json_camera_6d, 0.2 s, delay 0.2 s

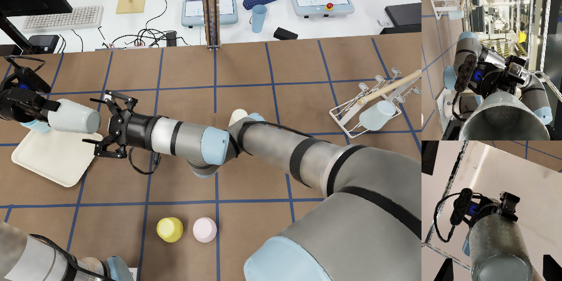R -282 -48 525, -97 -20 14, -20 98 3, 88. L -328 -55 533, 97 20 -15, -6 -41 -91, 77. Camera 795, -5 -41 -91
{"right": {"position": [-0.282, -0.048, 0.525], "rotation": [0.146, 0.000, 0.989, -0.200, 0.979, 0.030], "gripper": 0.088}, "left": {"position": [-0.328, -0.055, 0.533], "rotation": [0.241, -0.888, 0.391, -0.056, -0.415, -0.908], "gripper": 0.077}}

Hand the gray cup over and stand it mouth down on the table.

{"right": {"position": [-0.284, -0.048, 0.526], "rotation": [0.148, 0.003, 0.989, -0.199, 0.980, 0.027], "gripper": 0.031}, "left": {"position": [-0.326, -0.055, 0.532], "rotation": [0.240, -0.890, 0.388, -0.053, -0.411, -0.910], "gripper": 0.037}}
